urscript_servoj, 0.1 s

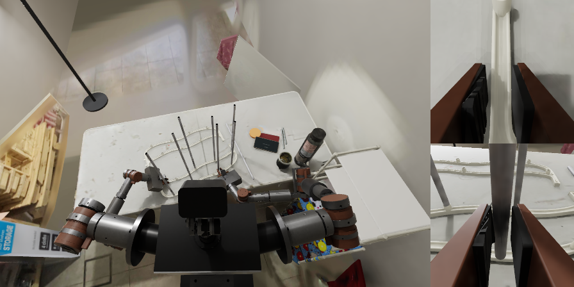R joints -61 80 8 -90 -39 63 87, 416 -38 110, 82 43 -37, 46 -89 -2, 12. L joints -80 -82 98 -107 -35 74 53, 389 307 23, 18 -54 -83, -95 -30 -1, 15. Camera -151 -38 1366, 52 2 -85, -1 -100 -3
servoj([-1.0627, 1.3880, 0.1322, -1.5783, -0.6756, 1.0946, 1.5215]) # right
rq_move(214) # right
servoj([-1.4008, -1.4287, 1.7059, -1.8711, -0.6066, 1.2830, 0.9272]) # left
rq_move(201) # left

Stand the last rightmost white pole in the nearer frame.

servoj([-1.0095, 1.4323, 0.0990, -1.5267, -0.6549, 1.0667, 1.5269]) # right
rq_move(233) # right
rq_move(227) # left
